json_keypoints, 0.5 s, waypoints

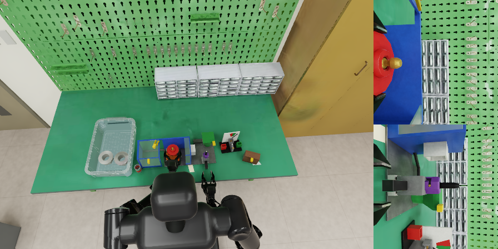R 360 -199 45, 100 -2 -8, -2 -100 0, 45. L 517 17 118, 100 -5 2, -5 -100 0, 79. Camera -109 -39 1425, 53 -3 -85, -8 -100 -1
{"right": {"points": [240.6, -197.2, 54.1, 360.7, -166.4, 44.6, 359.6, -231.8, 44.5]}, "left": {"points": [396.9, 23.2, 116.2, 514.3, -32.0, 117.9, 519.2, 66.4, 118.3]}}

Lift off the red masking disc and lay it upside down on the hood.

{"right": {"points": [302.6, -246.0, 176.3, 383.1, -156.2, 151.0, 415.3, -201.4, 154.2]}, "left": {"points": [396.6, 24.3, 136.6, 514.1, -23.8, 137.8, 518.8, 58.9, 137.9]}}
